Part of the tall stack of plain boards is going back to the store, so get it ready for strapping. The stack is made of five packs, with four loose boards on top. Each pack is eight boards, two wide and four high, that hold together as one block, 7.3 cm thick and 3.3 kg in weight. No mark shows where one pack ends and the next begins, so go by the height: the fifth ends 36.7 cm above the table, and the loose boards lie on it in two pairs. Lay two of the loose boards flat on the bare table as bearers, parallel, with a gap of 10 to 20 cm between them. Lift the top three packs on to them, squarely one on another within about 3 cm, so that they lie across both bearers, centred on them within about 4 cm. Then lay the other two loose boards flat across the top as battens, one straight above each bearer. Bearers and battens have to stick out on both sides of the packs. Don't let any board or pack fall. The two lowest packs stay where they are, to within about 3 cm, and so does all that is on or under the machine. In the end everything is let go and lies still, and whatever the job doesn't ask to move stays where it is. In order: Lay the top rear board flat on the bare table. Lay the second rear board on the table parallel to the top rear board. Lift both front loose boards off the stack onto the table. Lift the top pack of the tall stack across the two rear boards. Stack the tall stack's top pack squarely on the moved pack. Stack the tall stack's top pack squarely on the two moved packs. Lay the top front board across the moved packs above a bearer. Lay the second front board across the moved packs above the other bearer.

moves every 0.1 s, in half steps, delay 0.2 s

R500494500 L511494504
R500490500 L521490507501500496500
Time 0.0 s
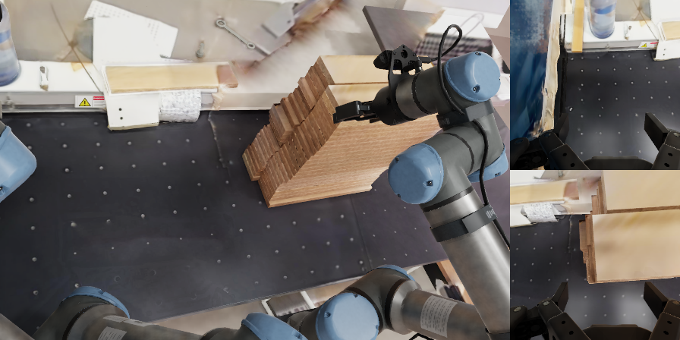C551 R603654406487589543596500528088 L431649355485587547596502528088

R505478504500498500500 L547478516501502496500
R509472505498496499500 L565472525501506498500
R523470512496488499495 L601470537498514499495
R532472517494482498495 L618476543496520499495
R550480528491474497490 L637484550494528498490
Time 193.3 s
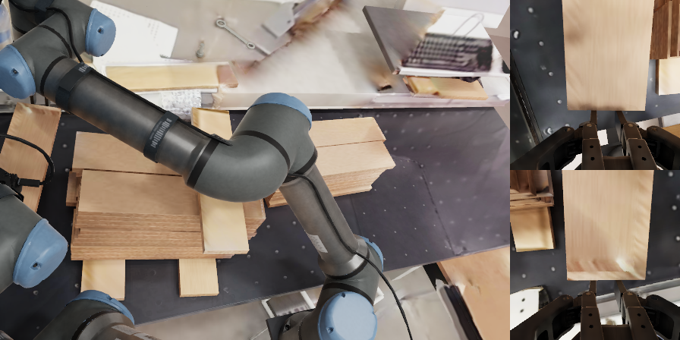C551 R441706420501600495400500492024 L449706326500600505600500508023

R540400488498490499500 L565394508502492501500
R553418493497492501500 L575412511502494501500
R584448495 L595444512
R599456494 L606458511504496501500
R618474490498498499500 L621476506
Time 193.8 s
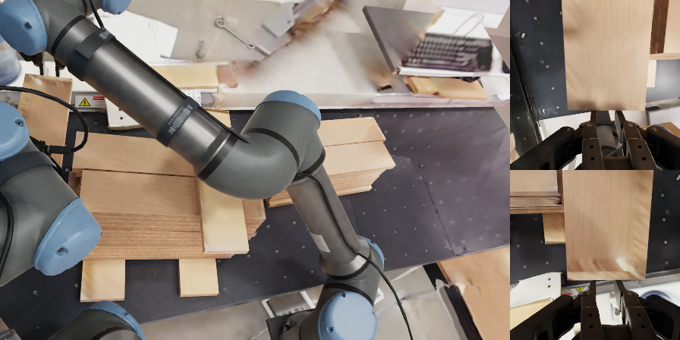C551 R450685420501600495401500486024 L464684326499600505599500514023

R619478486 L622480502
R606500482 L606496499
R591512483 L589512499
R560530485 L557528501
R541534487 L539536503
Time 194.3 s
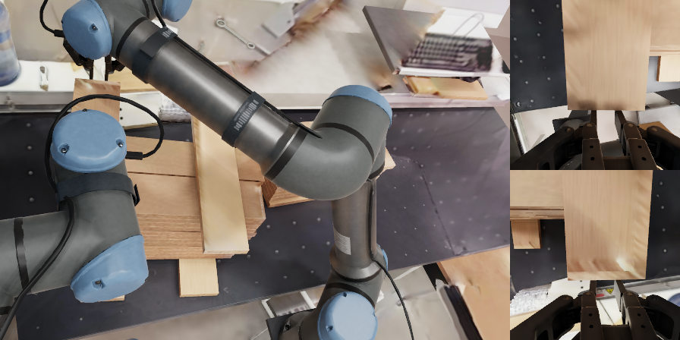C551 R475683419501600495401500485024 L490682325499600505599500515023

R518534489 L515532505
R510526491 L508524507
R505518493 L502516507
R503514492 L502512507
R502510494 L500508506
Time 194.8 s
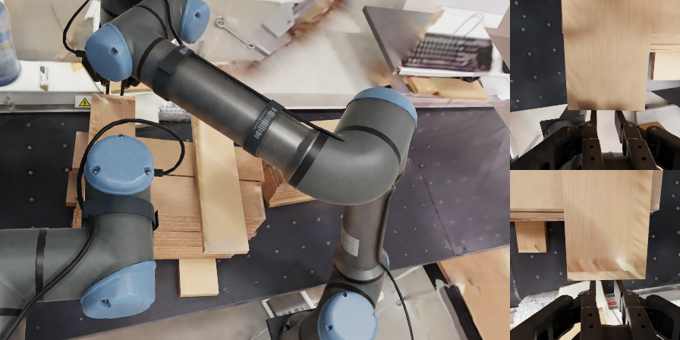C551 R480690418501600495401500485024 L495689325499600505599500515023

R502508494 L498506506
R502504494 L498502506
R502502494 L499500504
R500498494 L499496504
R500498494 L499496504
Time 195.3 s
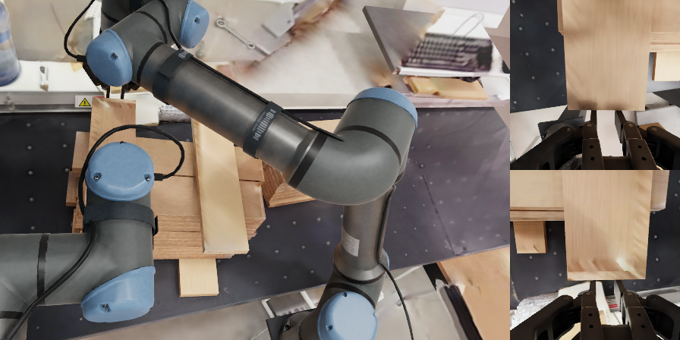C551 R480692418501600495401500485024 L495691325499600505599500515023

R499498496 L498496506
R499498496 L498496506
R499498496 L498496506
R502500494 L498496506
R502500494 L498496506
R502500494 L498496506
R499498496 L498496506
R499498496 L498496506
R501498504 L499498497500498500500
R500498513500498500500 L501498490
R499486516 L503486484
R498476518 L503476484
R498448523 L503448480
R498430529 L503428473
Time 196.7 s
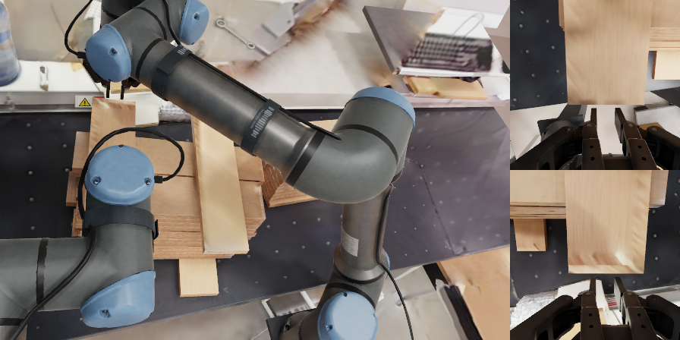C551 R480689420501600495401500484024 L496690322499600505599500516023

R497426527500500500521 L504424476500500500521
R498440518500500500521 L503436484500500500521
R501464511500500500540 L501462492500500500540
R501478509500500500540 L500476494500500500540
R502482505500500500540 L501480496500500500540
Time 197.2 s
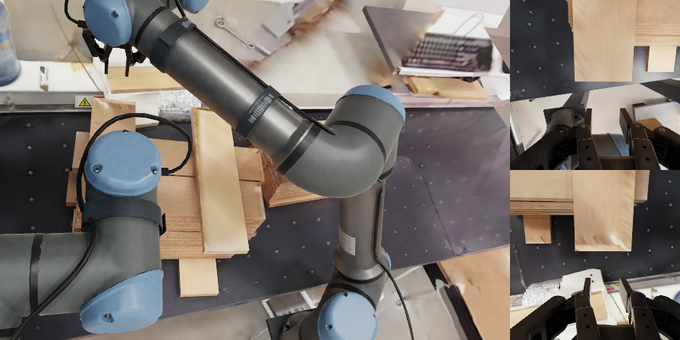C551 R479676424501600495401500484045 L496676318499600505599500516044

R501472504500500500535 L501470498500500500536
R501478503500500500523 L500476500500500500524
R499490502500500500511 L499490502500500500512
hold
hold
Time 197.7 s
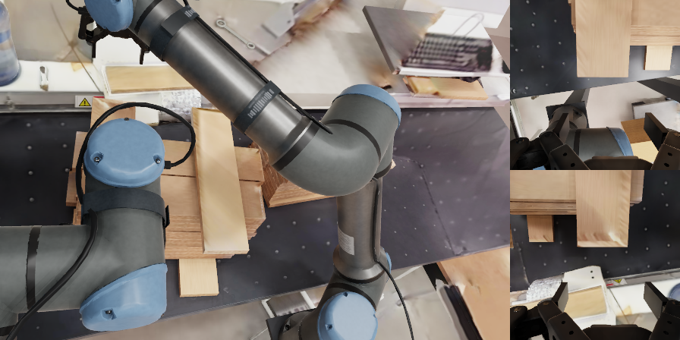C551 R479672425501600495401500484088 L496672317499600505599500516087

hold
hold
hold
hold
hold
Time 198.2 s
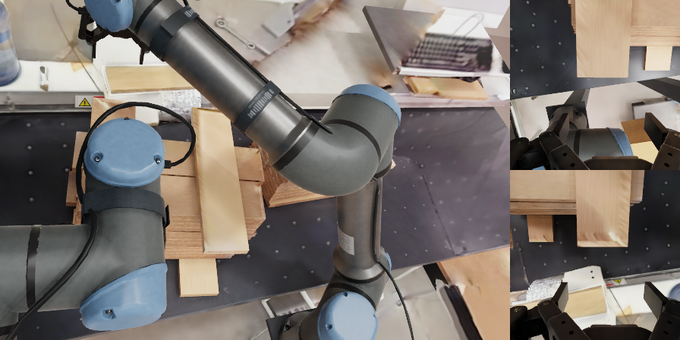C551 R479672425501600495401500484088 L496672318499600505599500516087

hold
hold
hold
hold
hold
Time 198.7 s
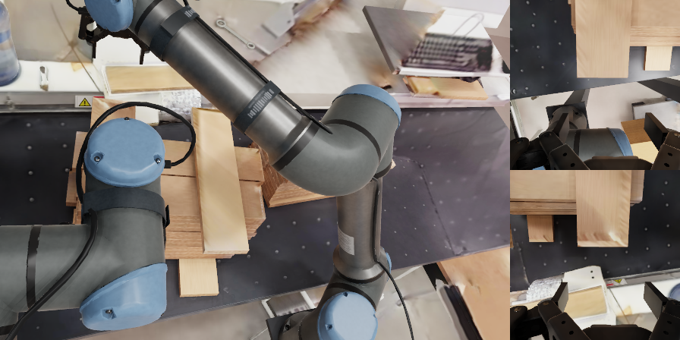C551 R479672425501600495401500484088 L496672318499600505599500516087

hold
hold
hold
hold
hold
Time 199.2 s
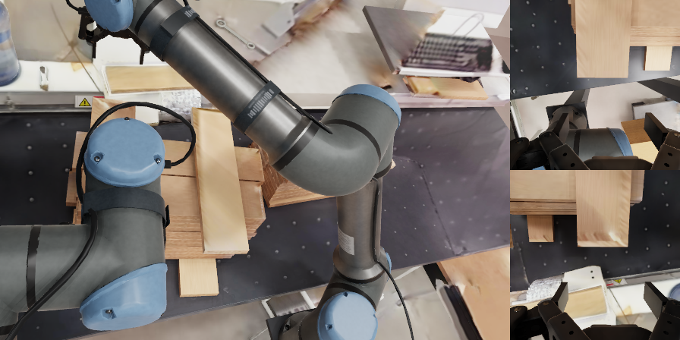C551 R479672425501600495401500484088 L496672318499600505599500516087

done
